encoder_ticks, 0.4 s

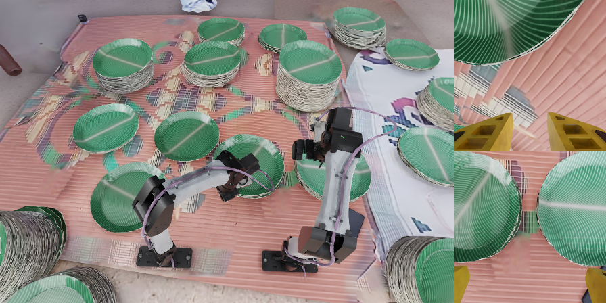R joints -14 79 97 -82 -7 -10, 285 -279 299, 46 1 -89, -3 -100 -2, 94. L joints -52 96 78 -72 -15 9, 220 20 131, 21 15 -97, -84 -47 -26, 27. Camera -185 -5 982, 57 2 -82, 3 -100 0
1894,2944,3155,1115,1973,1932,94,1462,3140,2941,1231,1879,2151,27

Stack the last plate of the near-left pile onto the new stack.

1894,2944,3155,1115,1973,1932,94,1548,3051,2872,1193,1867,2056,28
